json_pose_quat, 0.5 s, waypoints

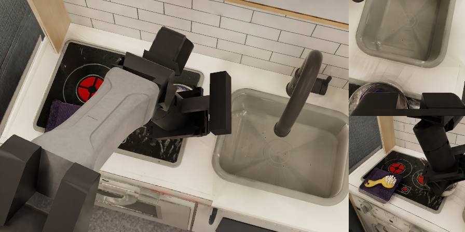R 352 -86 94, 10 -41 -91, -97 -23 -1, 4. Camera 84 -164 916, 34 10 -93, 27 -96 0
{"arm": {"position": [0.352, -0.086, 0.094], "rotation": [0.130, 0.765, -0.607, 0.171], "gripper": 0.004}}

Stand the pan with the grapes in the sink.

{"arm": {"position": [0.315, -0.151, 0.123], "rotation": [0.120, 0.805, -0.552, 0.181], "gripper": 0.000}}
